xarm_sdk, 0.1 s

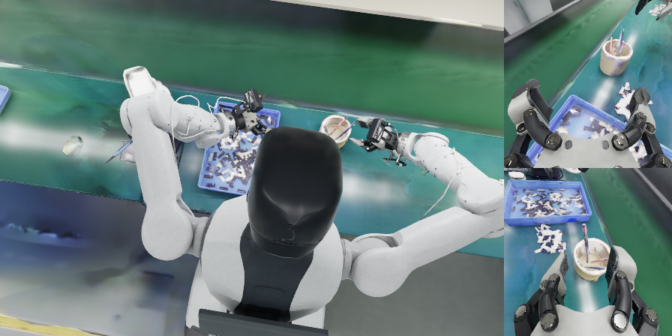R 445 -225 194, 29 89 -35, 96 -25 15, 57. L 471 50 180, 48 -84 -24, -87 -49 -1, 120. Camera -98 33 1428, 28 4 -96, 15 -99 0
right.set_servo_cartesian([444.9, -224.6, 193.9, 156.7, -67.3, 97.1])
right.set_gripper_position(403)
left.set_servo_cartesian([470.7, 50.0, 180.0, -178.6, -76.0, -61.9])
left.set_gripper_position(845)

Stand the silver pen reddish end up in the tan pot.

right.set_servo_cartesian([437.6, -250.9, 209.1, 155.5, -67.3, 97.9])
right.set_gripper_position(697)
left.set_servo_cartesian([470.6, 49.9, 179.8, -178.9, -75.9, -61.7])
left.set_gripper_position(850)
